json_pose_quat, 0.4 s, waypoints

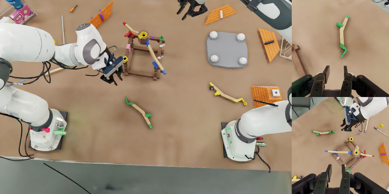R 358 -130 519, -11 36 -93, 70 69 19, 27. L 219 154 143, -30 -35 -89, -78 63 1, 36. Camera -262 -6 1205, 35 0 -94, 5 -100 2
{"right": {"position": [0.358, -0.130, 0.519], "rotation": [0.120, -0.361, -0.912, -0.150], "gripper": 0.027}, "left": {"position": [0.219, 0.154, 0.143], "rotation": [0.216, 0.419, -0.877, 0.099], "gripper": 0.036}}

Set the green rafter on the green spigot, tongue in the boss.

{"right": {"position": [0.324, -0.064, 0.568], "rotation": [-0.069, -0.262, -0.940, -0.209]}, "left": {"position": [0.150, 0.088, 0.079], "rotation": [0.233, 0.439, -0.860, 0.117]}}
